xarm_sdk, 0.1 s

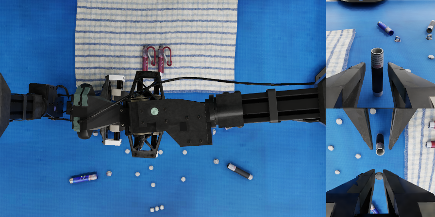R -33 6 125, 1 -2 -100, 100 -7 1, 7. L -30 8 42, -7 -100 -1, -100 7 0, 24. Camera -20 -14 860, 0 -1 -100, -2 -100 1
right.set_servo_cartesian([-32.8, 6.1, 124.5, 179.6, 1.2, 86.1])
right.set_gripper_position(104)
left.set_servo_cartesian([-30.2, 7.6, 41.9, 179.7, -89.3, -93.8])
left.set_gripper_position(344)

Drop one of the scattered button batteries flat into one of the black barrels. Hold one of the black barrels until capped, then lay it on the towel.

right.set_servo_cartesian([-32.8, 6.1, 124.6, 179.6, 1.2, 86.1])
right.set_gripper_position(46)
left.set_servo_cartesian([-30.3, 9.0, 41.2, 181.7, -89.0, -95.9])
left.set_gripper_position(349)
